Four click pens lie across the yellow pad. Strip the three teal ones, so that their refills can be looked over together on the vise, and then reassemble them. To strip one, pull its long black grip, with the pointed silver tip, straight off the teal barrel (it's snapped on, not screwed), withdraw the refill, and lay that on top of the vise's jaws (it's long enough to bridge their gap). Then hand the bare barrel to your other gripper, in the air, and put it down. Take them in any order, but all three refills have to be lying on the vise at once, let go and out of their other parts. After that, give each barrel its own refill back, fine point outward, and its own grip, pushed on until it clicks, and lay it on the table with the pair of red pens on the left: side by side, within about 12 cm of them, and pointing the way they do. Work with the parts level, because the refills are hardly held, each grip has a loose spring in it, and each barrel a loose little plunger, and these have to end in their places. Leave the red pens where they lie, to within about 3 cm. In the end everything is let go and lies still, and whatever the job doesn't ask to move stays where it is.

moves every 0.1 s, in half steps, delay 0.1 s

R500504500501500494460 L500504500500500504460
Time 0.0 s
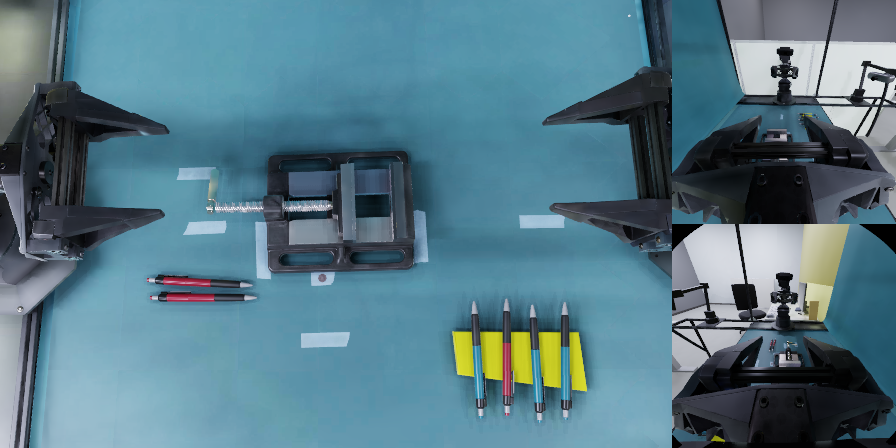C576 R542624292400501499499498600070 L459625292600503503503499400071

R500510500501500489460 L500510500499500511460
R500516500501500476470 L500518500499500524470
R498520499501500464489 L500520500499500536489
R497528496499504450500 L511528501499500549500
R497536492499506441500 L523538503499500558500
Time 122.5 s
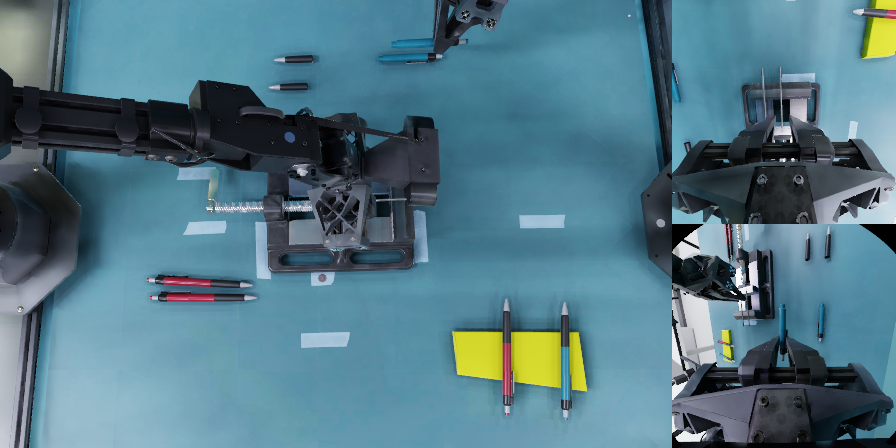C576 R527670345466581452500551586008 L505683301531595501500501400024

L530396599533498492500
L528418607538496492500
L526436601535496493500
L525450592532498494500
L524458589531498496500
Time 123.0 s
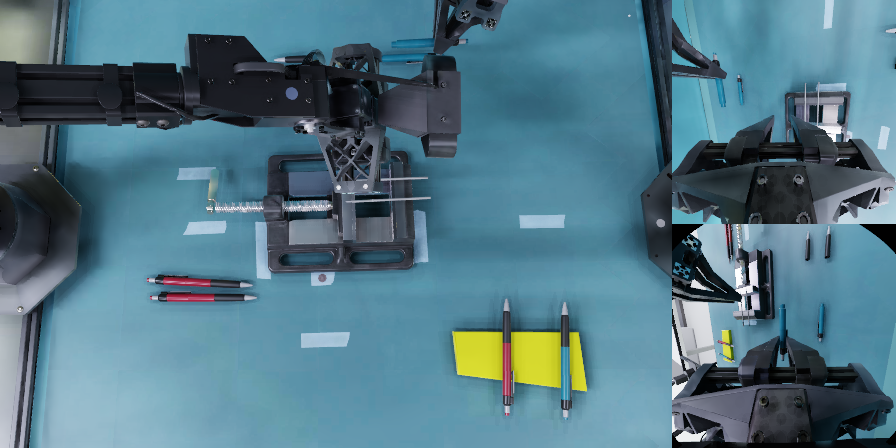C576 R527670345466581452500551586008 L509669319533592522499524403026

L524468584530496495500
L521470576525496495500
L517474563521498495500
L518480552516498495500
L517486545513498496500
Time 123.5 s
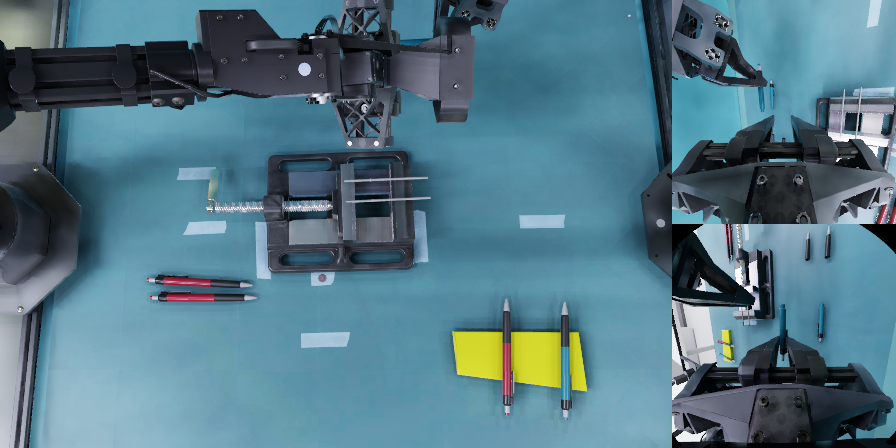C576 R527670345466581452500551586008 L512665334534585540499542409026

L517486536511498497500
L515486532509496496500
L513486527507496495500
L513486527507496495500
L511486522505498494500
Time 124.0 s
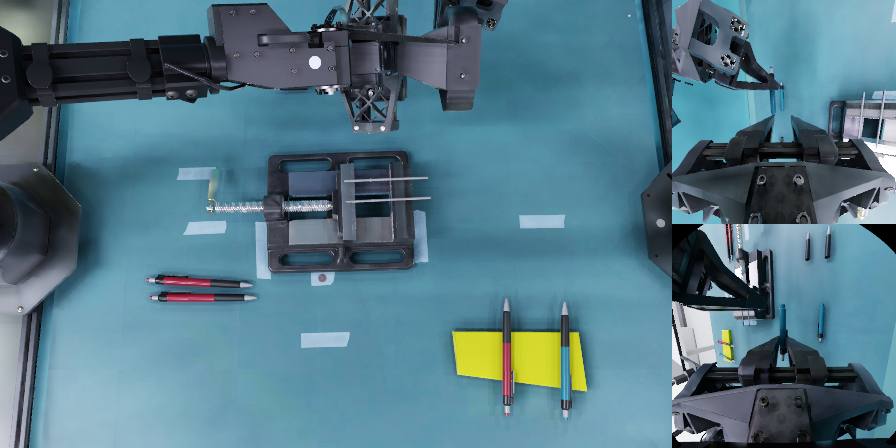C576 R527670345466581452500551586008 L514665339533583545499548412026

L510490519505498496500
L512492520503498495500
L511492517503498495500
L510488512503498495500
L508486511
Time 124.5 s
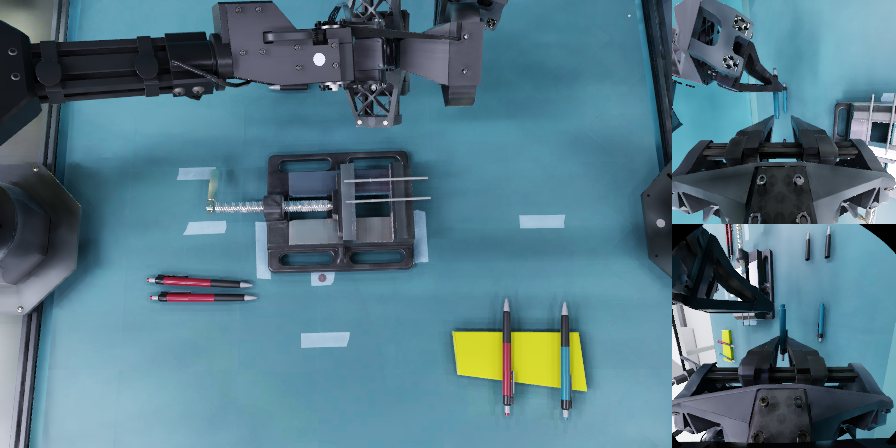C576 R527670345466581452500551586008 L514666341534582546499549413026

L507486508
L507488508
L507486508
L505490507
L504492505
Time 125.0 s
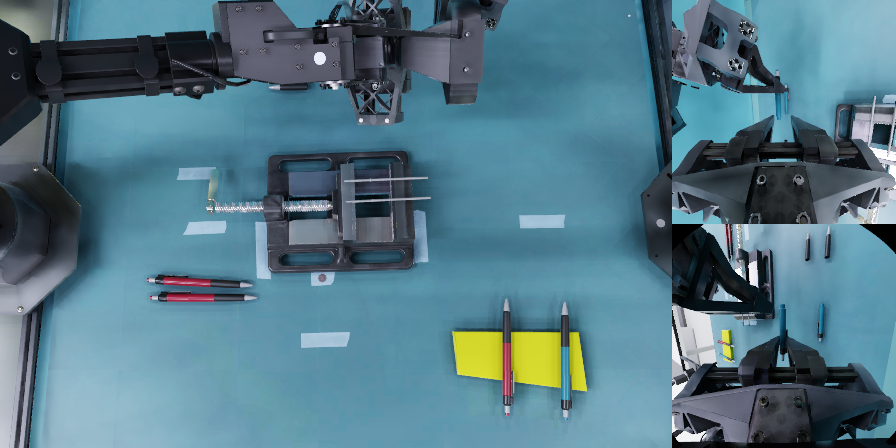C576 R527670345466581452500551586008 L515665342535581546500550413026

L503496504
hold
hold
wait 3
L502508505
L504512509
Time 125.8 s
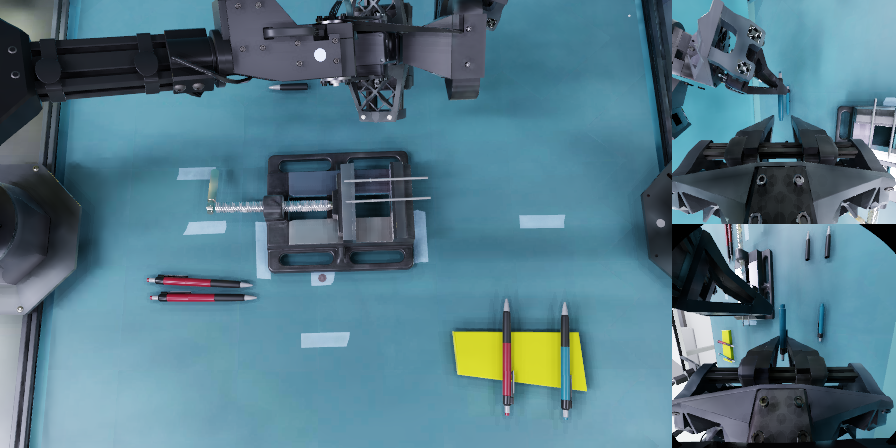C576 R527670345466581452500551586008 L515664342535581547501550413026

L508524520
L513530523
L512528520
L511522514
L507512508
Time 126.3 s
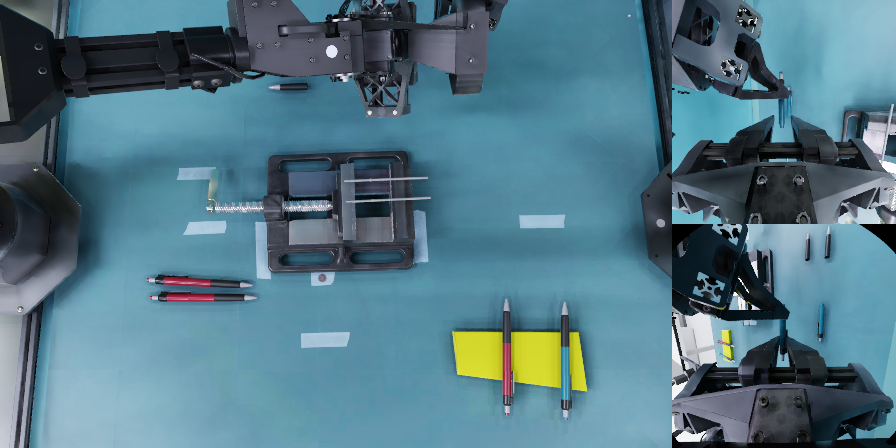C576 R527670345466581452500551586008 L517670346535581547501549413026

L503504504
hold
hold
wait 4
L500498500500500500473
L500498500500500500473
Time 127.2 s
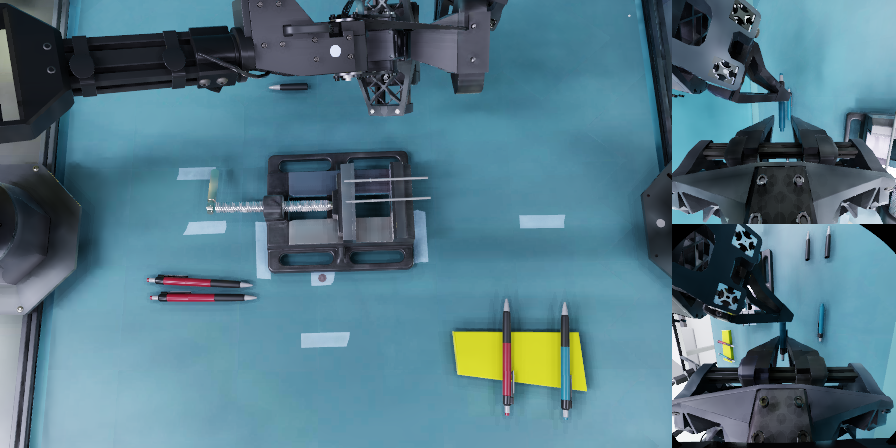C576 R527670345466581452500551586008 L518671347535581547501550413013

L500500500500500500487
L498498499498500499492
L498500499498500499492
L500498500500500500492
R500500500500500500520
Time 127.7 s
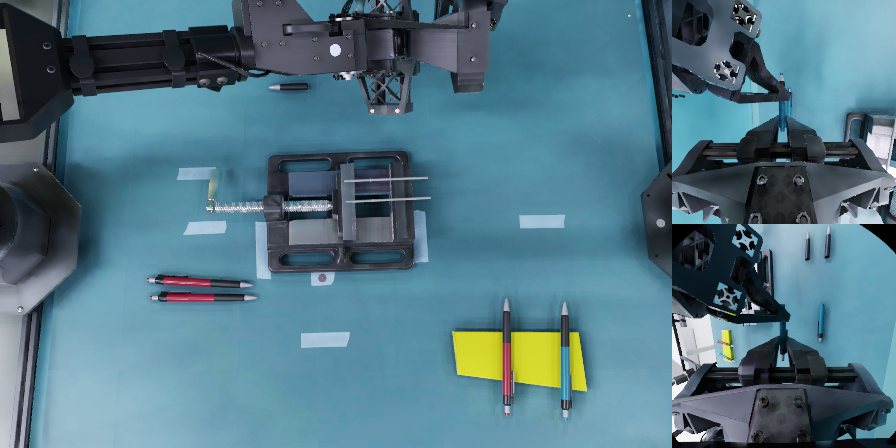C576 R527670345466581452500551586008 L518671347535581547501550413008

R500500500500500500520
R500498500500500500515
hold
hold
hold
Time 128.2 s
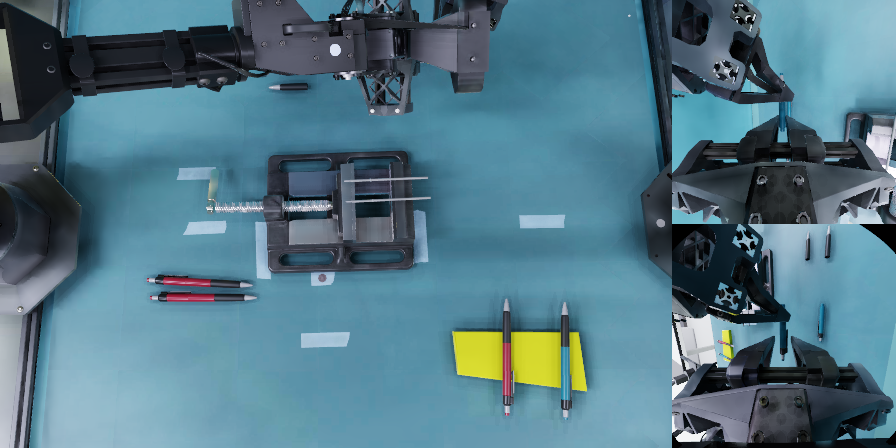C576 R527670345466581452500551586027 L518671347535581547501549413008

hold
R503494504
R504488509
R519478515
R533468524
R556466527 L498508499494500499492
R573472524 L496520498487500500492
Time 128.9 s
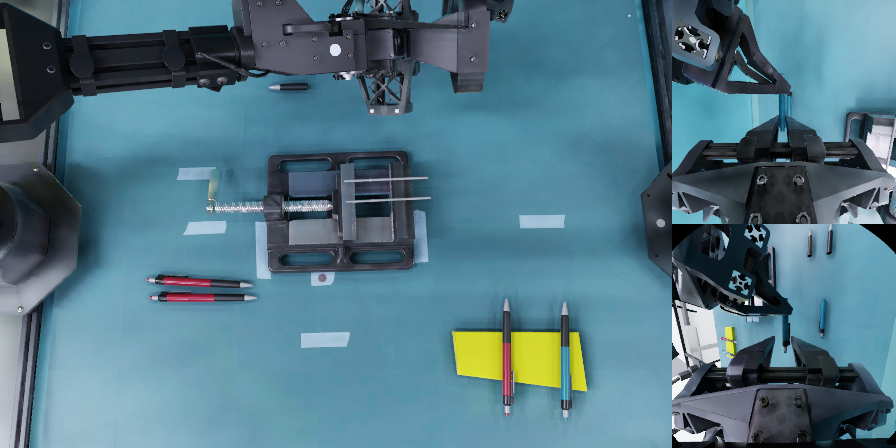C576 R531666347467581452500551586027 L518671346535582546501549413008

R585486510503502499500 L493542501473500500492
R587498498503504499500 L487564507462498500492
R574504475505512498500 L486586506453496500492
R562508458505520498500 L483590507448496500492
R543512434508528497500 L487586504450496501492
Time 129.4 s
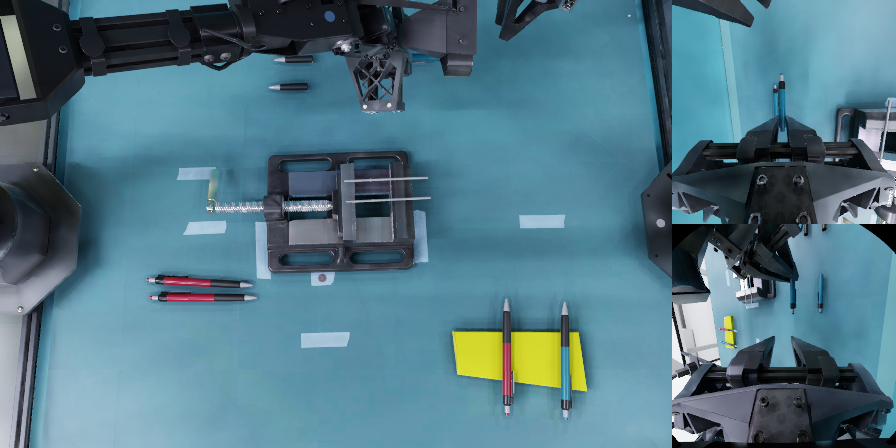C576 R547663345463582457505548588027 L515683346535591522499524403008

R527516417510536498500 L490580502453496500492
R519518393513546496500 L496564500464496499492
R518520374514552494500 L498550499476496499492
R520524362515556492500 L504532497488498498492
R523528361518558491500 L504526497494498499492
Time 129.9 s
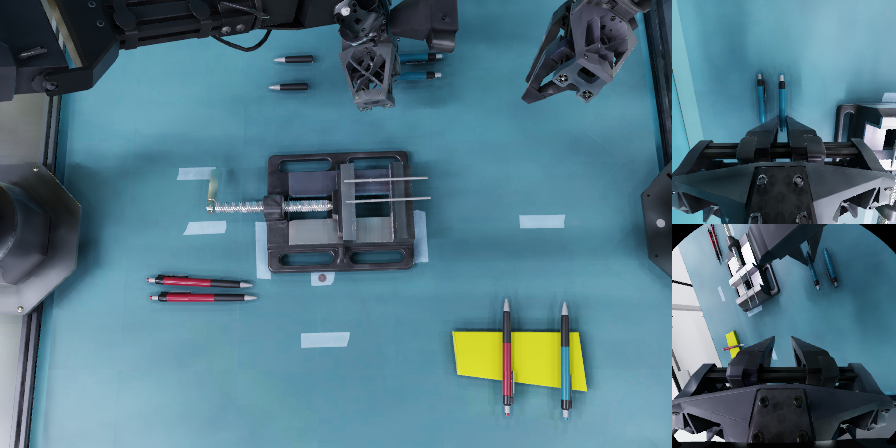C576 R552664321454587482541539583027 L514695346534594501500501400008

R522528365517552489500 L502518501
R516524409514530491500 L502514501
R517526423515522488500 L501512503
R514522451514524489500 L502510501
R513522423515524488500 L499510502
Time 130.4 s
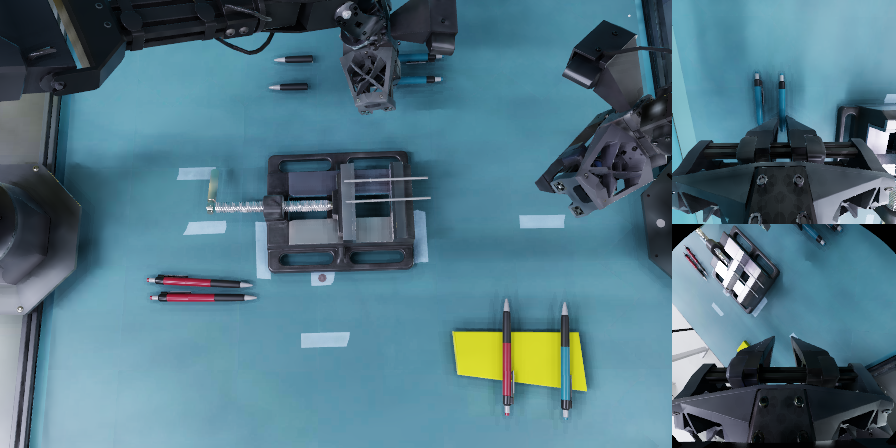C576 R555666300457590502568531567027 L514696346534594501501500400008

R511520445514520489500 L499510502
R514522417517526484500 L499510502
R515524397519544481500 L499510502
R513520367520548479500 L499508502
R513516362520548479500 L501502503500500500514
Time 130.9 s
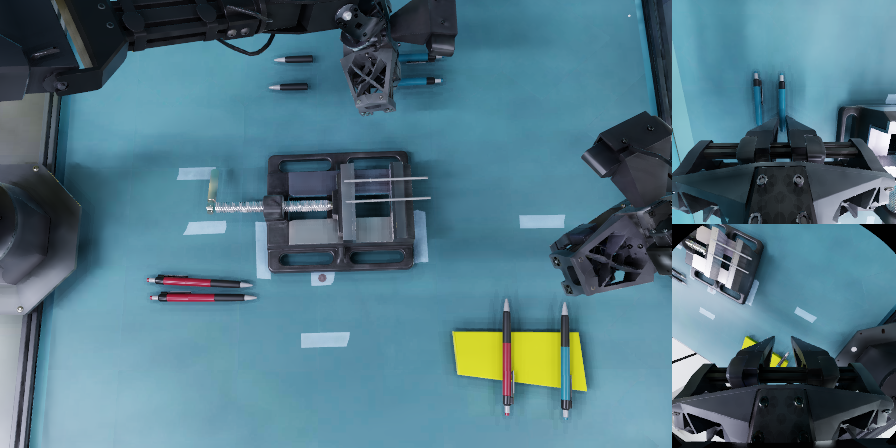C576 R560670276472594520590518540027 L514697346534594500501500400008

R513516367517552480500 L499502502499500502512
R512520378515550481500 L500502500499500502509
R511522388512546481500
R507536412508536484500 L499488502
R506550427506530488500 L500476500
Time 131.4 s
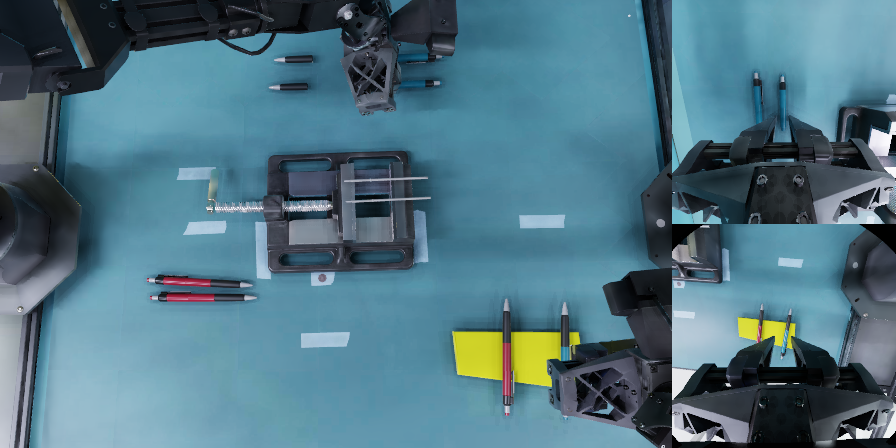C576 R564672252494595532600504507027 L514698346534594500501499400019

R503562450506520492500 L502444501
R500566466505514494500 L504414502
R498556483506506497500 L504382500505498496508
R497546494 L502366501510498494508
R496530500 L488366492528500494500
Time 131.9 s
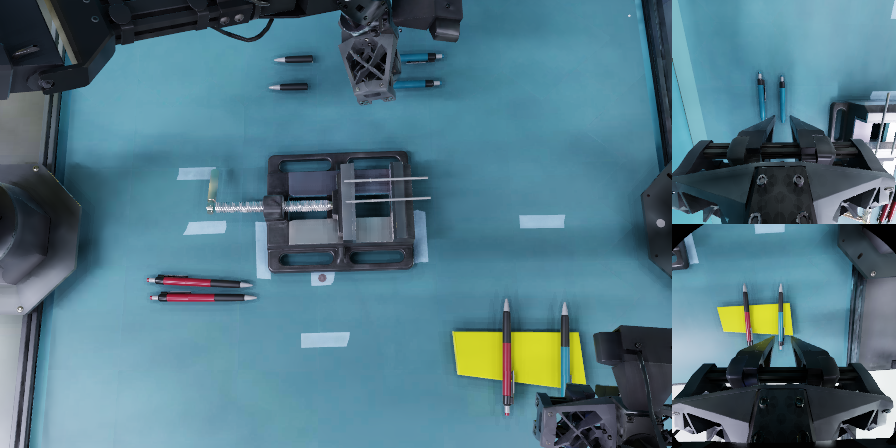C576 R565682242504594533600499493027 L513687347532595500501500400024

R495520502 L478368482545500496500
R497514505 L469386468558504496500
R497512505 L468408457562506498500
R497512505 L474444468556506500500
R497512505 L478474482547504500500
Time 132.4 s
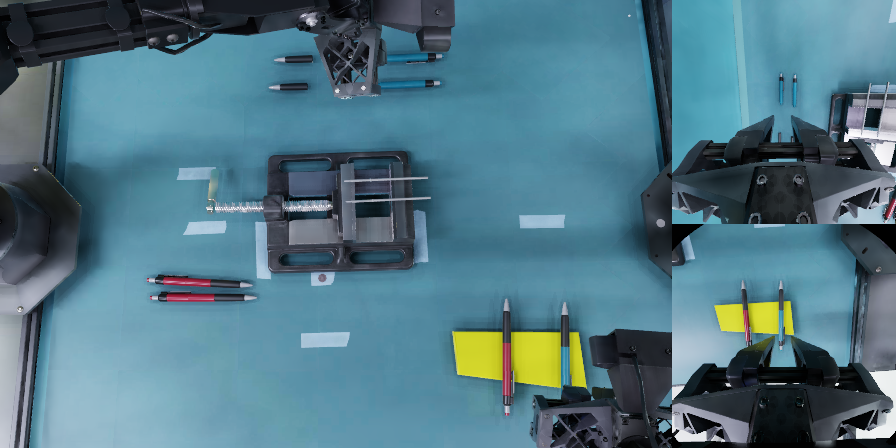C576 R565684242504594533600498493027 L507664344533587536502538407027

R498508504 L486494493530504500500
R496504503 L493502496513504500500
R497502501 L497498496505502498500
L498496495
L499494493
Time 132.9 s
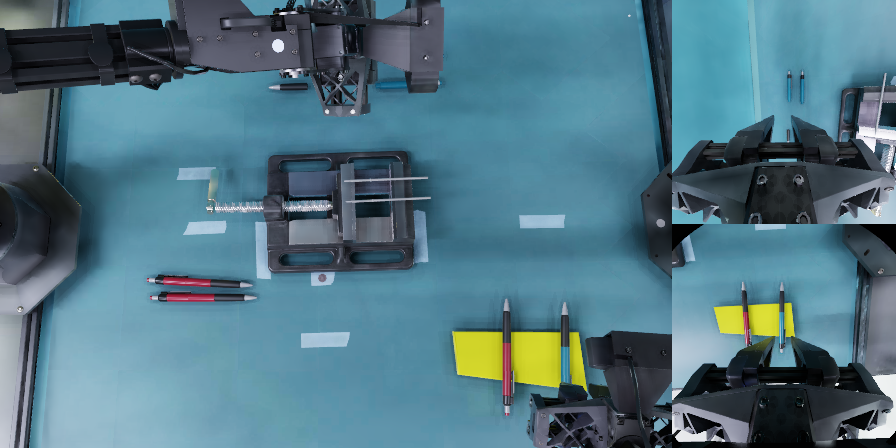C576 R564685243504594535600498493027 L505664344534582546500549413027

L497494494
L499494493
L497496494
L499492493
L500498496
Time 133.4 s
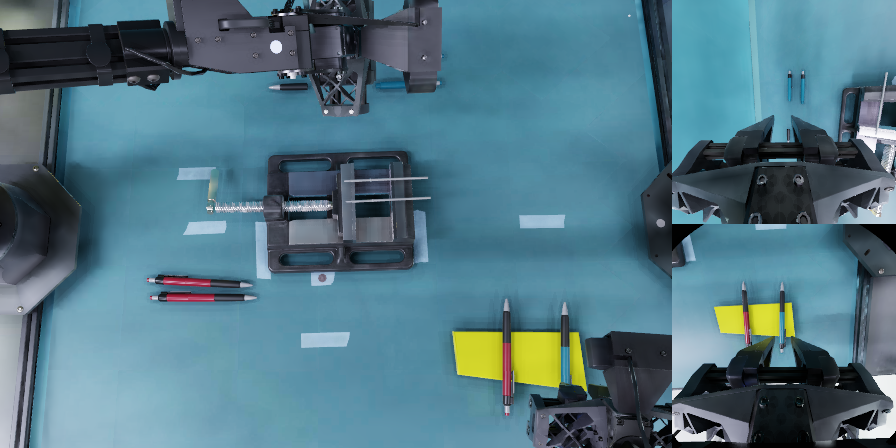C576 R564685243504594535600499493027 L505664344534582547501549413027

L503498495
L500500496
L502500496
hold
hold
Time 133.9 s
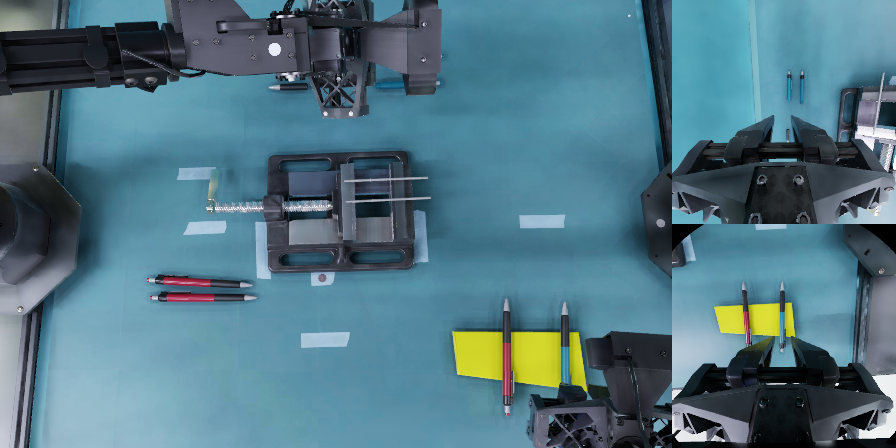C576 R564685243504594535600499493027 L505664343534582547501549413027

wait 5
R501500498
R499500493
R497504489
R496510487500502500500
R497522489
R498532495
R499540497
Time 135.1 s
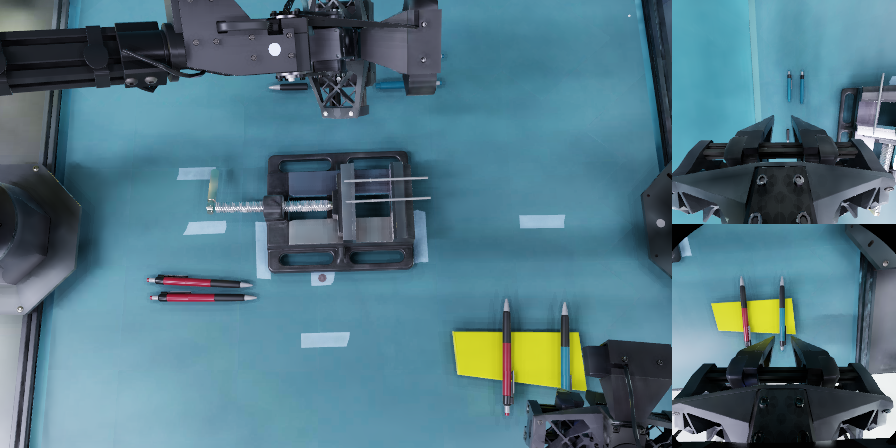C576 R564688240504594535600499492027 L505664343534582547501549413027

R500542500
R502536505
R505530507
R506518510
R504510509
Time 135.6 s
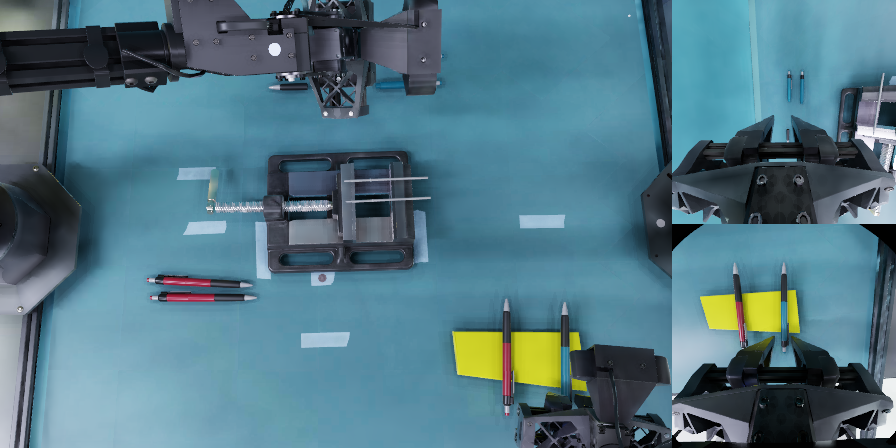C576 R563694239504594534600499492027 L505664343534582547501549413027

R504506509
R506506510
R506506510
R503502506
R502502505
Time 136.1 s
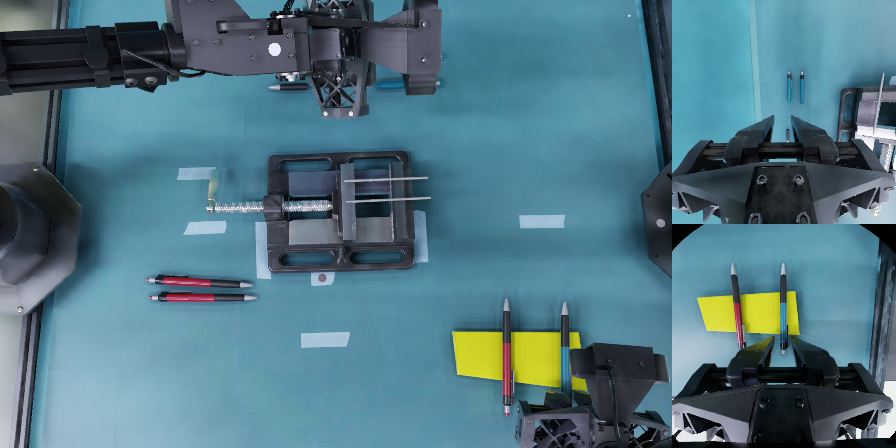C576 R563695240504594535600499492027 L505664343534582547501549413027

hold
R502500501500500500474
R500500500498500499474
R500500500500500500486
R501498498498500499492
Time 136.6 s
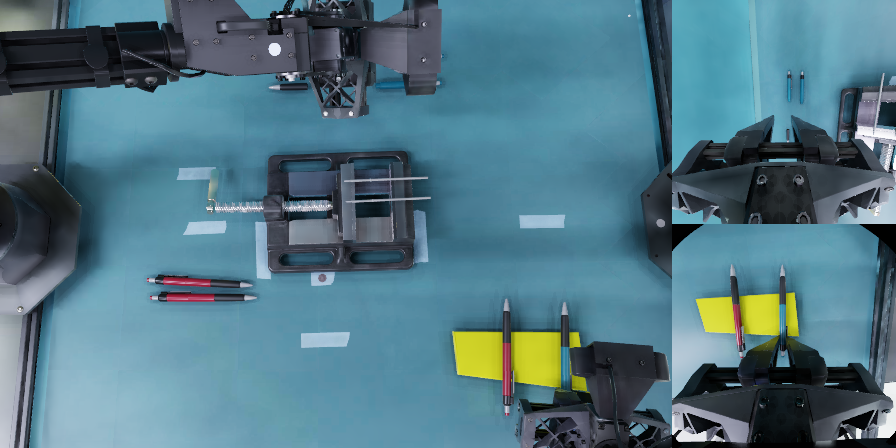C576 R564695240504594535600499492008 L505664343534582547501549413027

R500500500500500500492
R500498500499500502492
R500486500
R498474499
R497452501
R495434504497498501492
R490432515497490505492
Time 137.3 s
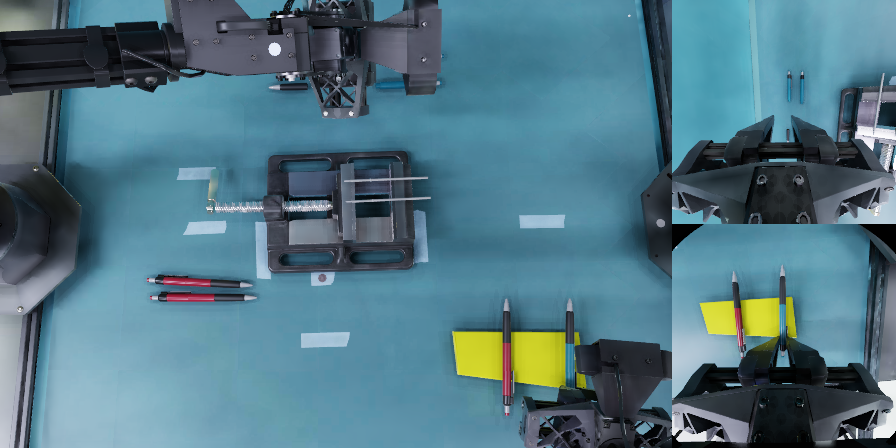C576 R565690242505593536600498493008 L505664343534582547501549413027

R484436526496484507492
R478454552496476512492
R477472574498470512492
R471480595496460516492
R469480608495454518492
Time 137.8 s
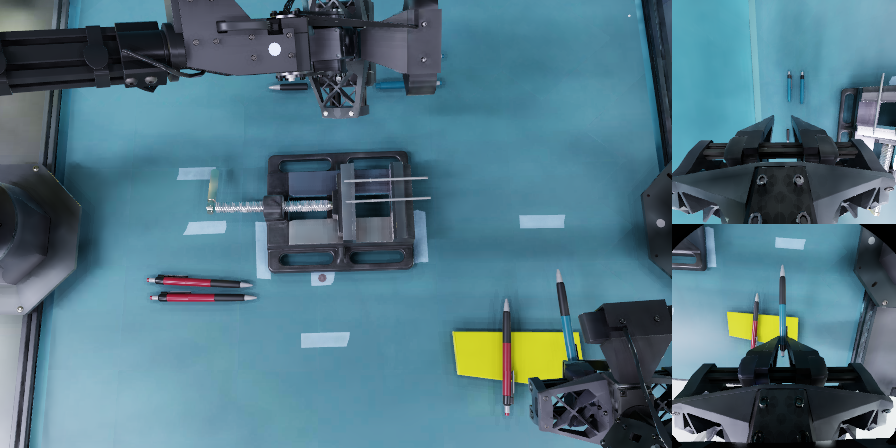C576 R561682253492594533599504514008 L505664343534582547501549413027

R464480626494448520492
R465480633494444520492
R462482638492444520492
R464482639490444520492
R467484634488446519492
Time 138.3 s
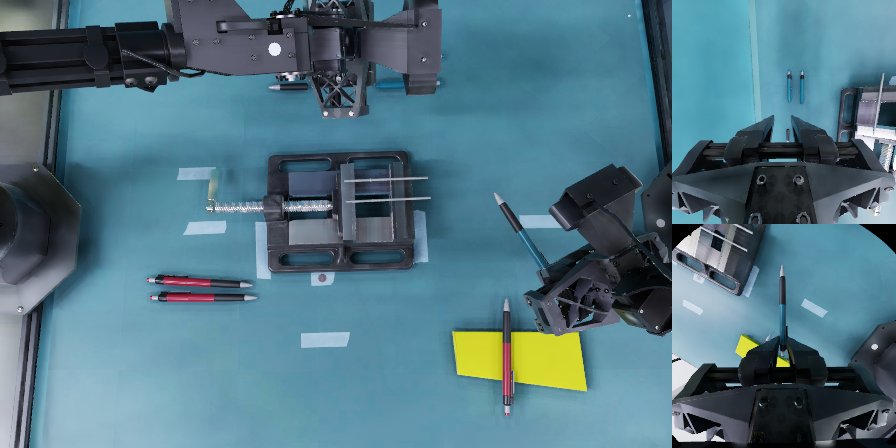C576 R555678282468593517581518556008 L505664343534582547501549413027

R476488589490470515492
R478490577489478512492
R482492552491476509492
R477490576488476510492
R479488563489480508492
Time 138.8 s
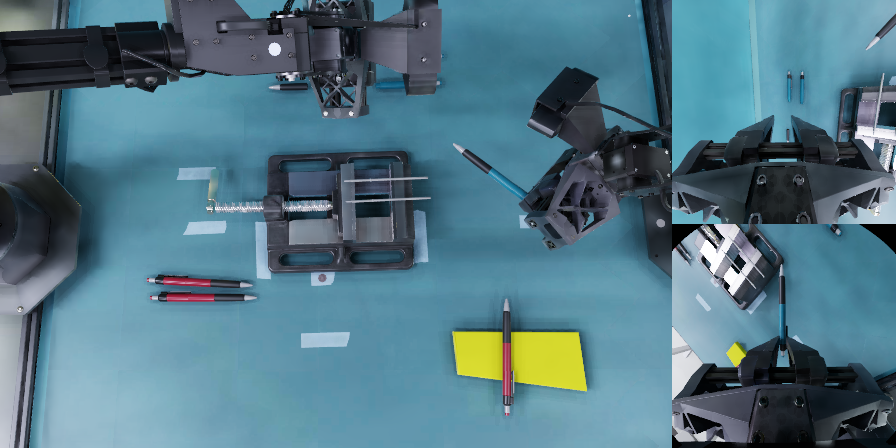C576 R552677299459591500559526576008 L505664343534582547501549413027

R468482587486474511492
R470482563488480510492
R464478592485476512492
R458476611483460511492
R459476632479456510492
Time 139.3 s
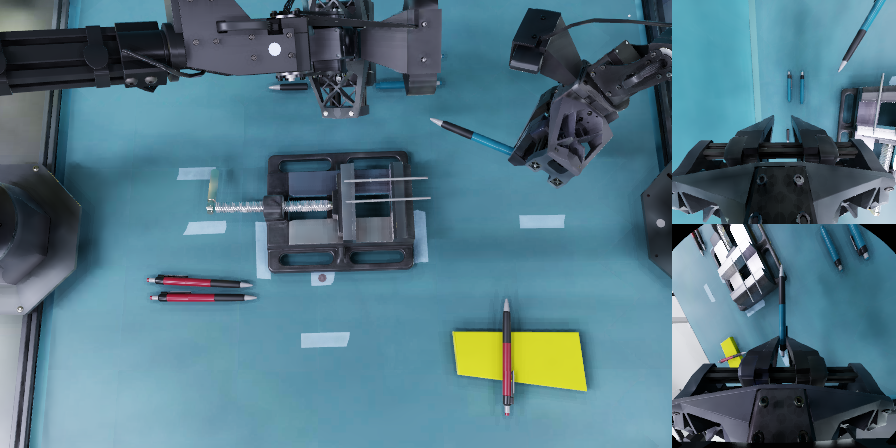C576 R548674316458588480535536586008 L505664343534582547501549413027

R462476634479456510492
R464480614483458507492
R464480601486462506492
R453482582491470504492
R443484567494476503492
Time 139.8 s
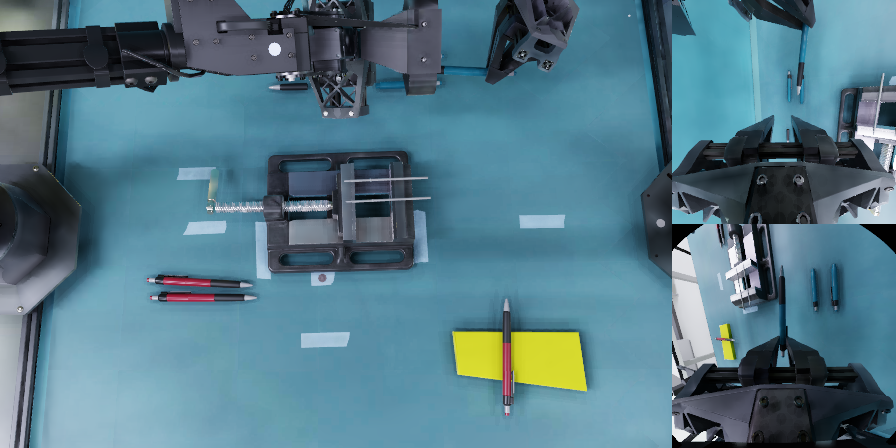C576 R542672338464583458509548587008 L505664343534582547501549413027

R435488543495484504492
R432488528499490506492
R441490514502494505492
R449486507
R465486507
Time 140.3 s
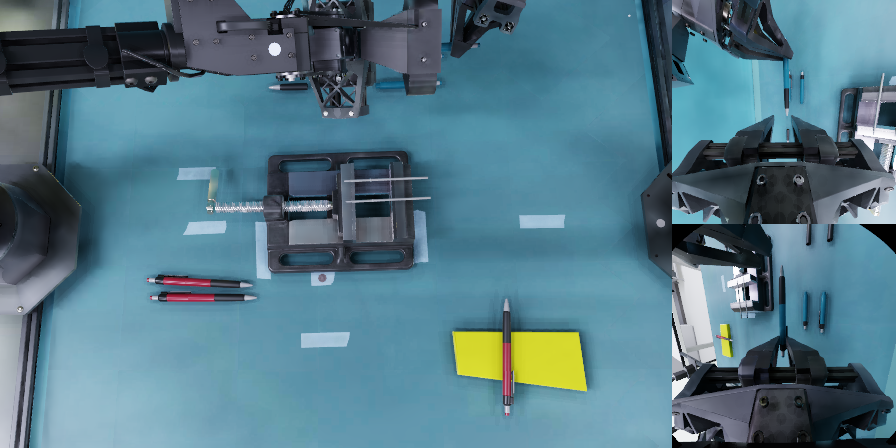C576 R531671345469582452500551586008 L505664343534582547501549413027

R478488507
R485486508
R486486506
R486484506
R487486507
R491490504
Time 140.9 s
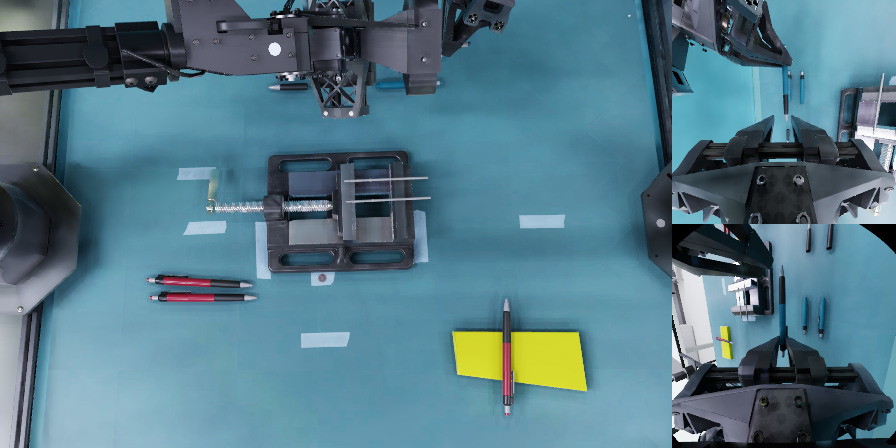C576 R529671345468582452500550586008 L505664343534582547501549413027

R492492503
R496498503
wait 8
L504508502
L505514507500498500500
L511526513
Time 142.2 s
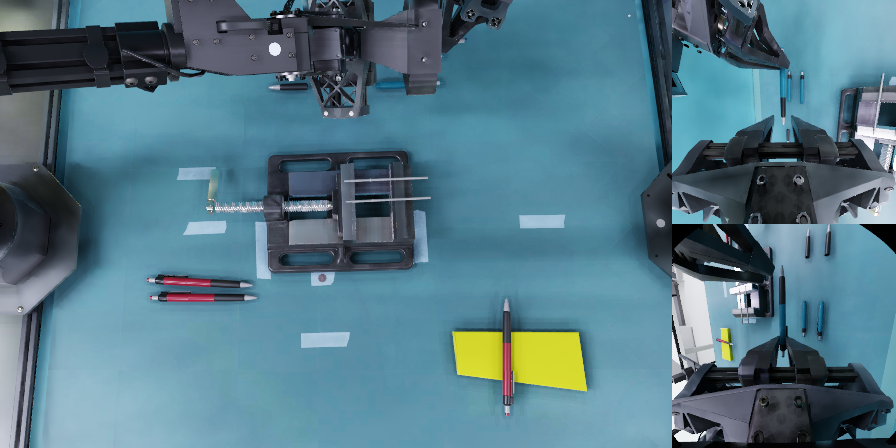C576 R528670346467581453499550587008 L505664343534582547501549413027

L514536516500496500500
L512538520
L509530522
L504520518
L500510513
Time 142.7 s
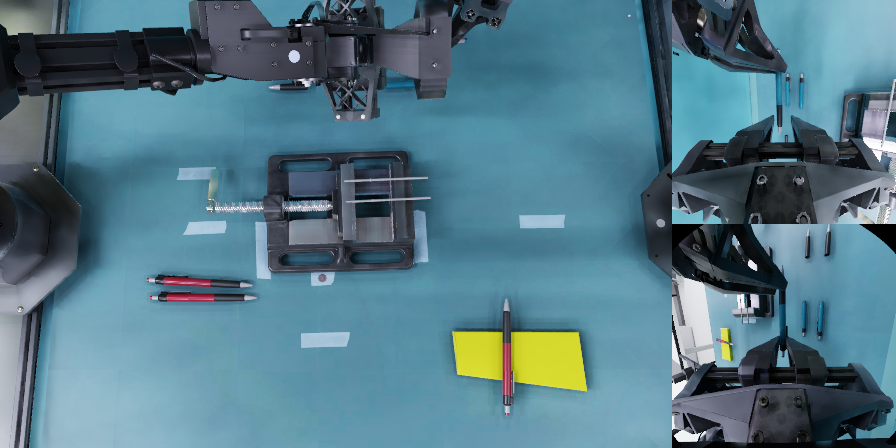C576 R528670346467581453499550587008 L508670345534582547501549413027

L497506510
L498504508
L497504510
L498504508
L498502508
L497504505
L498500504500500500473
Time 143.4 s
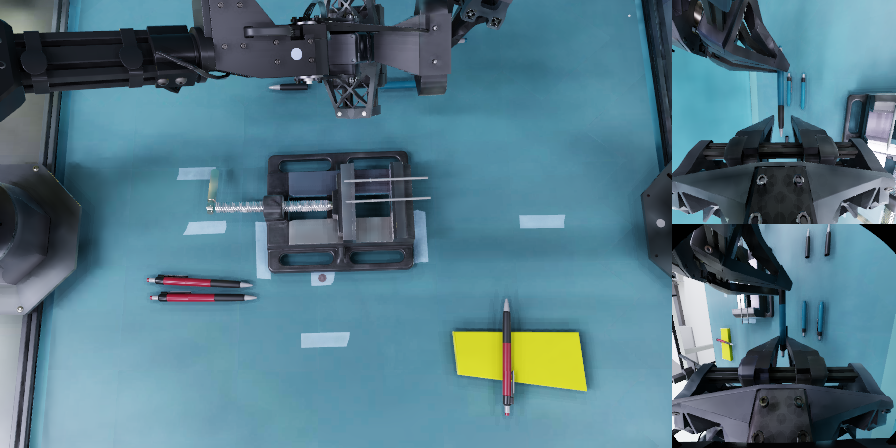C576 R528670346467581453499550587008 L508671346533582547502549413027

L500500500500500500473
L500500500500500500487
L501500498500500500492
L501502498500500500492
L500500500500500500492
L488502498
L477502497
L472500497
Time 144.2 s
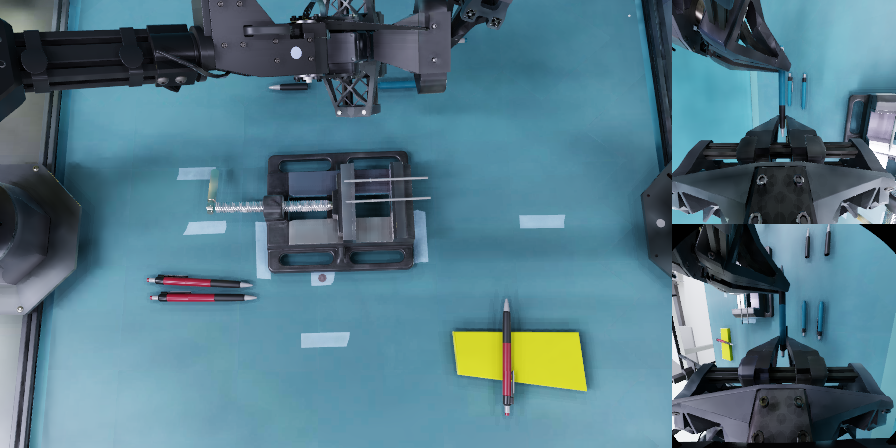C576 R528670346467582453499550587008 L508671346534581547503550413009

L470502498
L470502502
R505500503 L470504502
R507500504 L471502503
R511502506 L471504503499498506492
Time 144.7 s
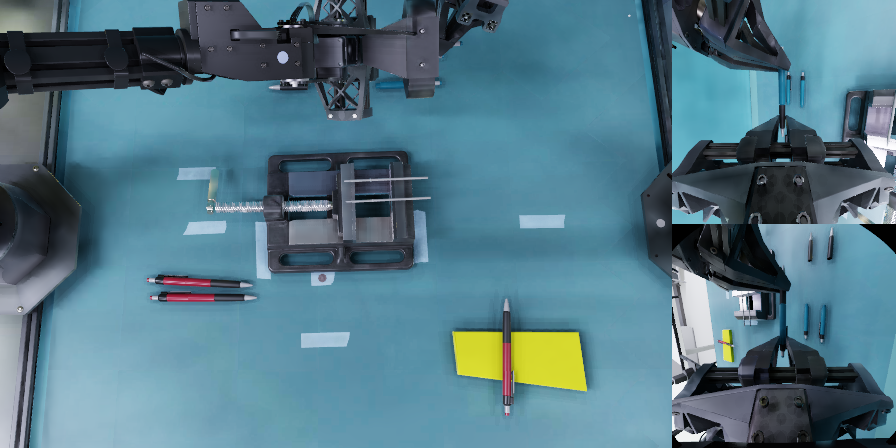C576 R526670344466581452499551586008 L506670345536581547502550413009

R510502507 L473504504499498506492
R512502508 L475504505500498504492
R512502508 L474502507
R513502509 L472506506499496506492
R512502508 L463504506499496506492
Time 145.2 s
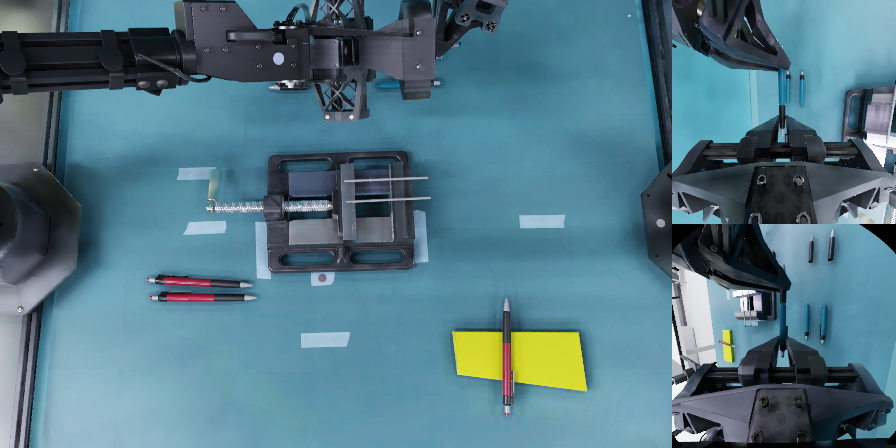C576 R526669344466581452499551586008 L505670345536581547502550413008

R512502508 L455504508500496504492
R506500505 L460500504
L475496501
L478496500
L477494497
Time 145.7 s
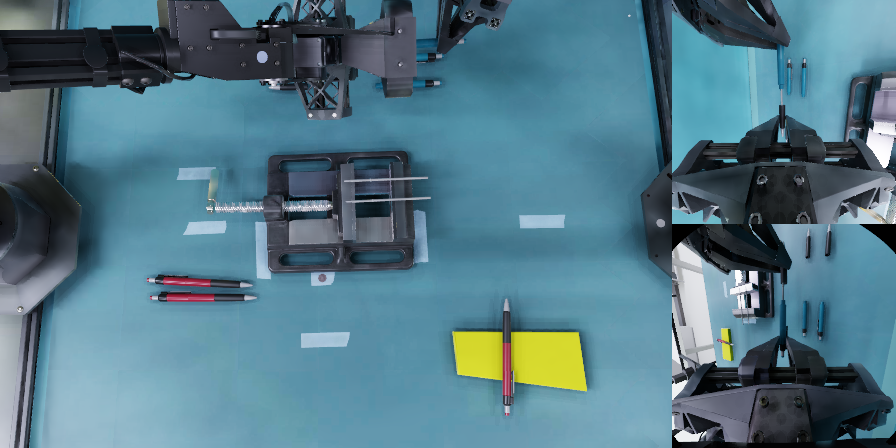C576 R528670345467581452500550586008 L500672346533581547502550413008

L474494498
L474494498
L476494499
L482494500
L487494500
